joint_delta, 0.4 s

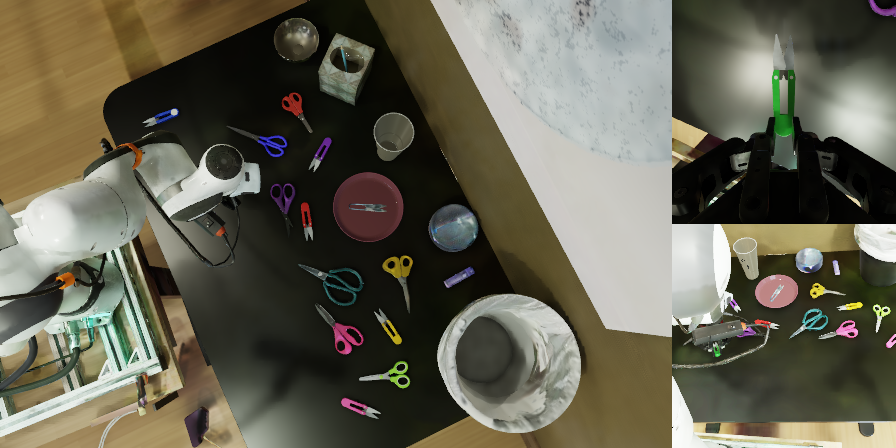R joints -34 14 43 -149 -3 146 -15, 360 106 118, -26 11 -96, 41 -88 -22, 20. Camera 559 -240 1414, 4 12 -99, 93 -37 -1

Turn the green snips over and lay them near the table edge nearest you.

R479555359625439252467480
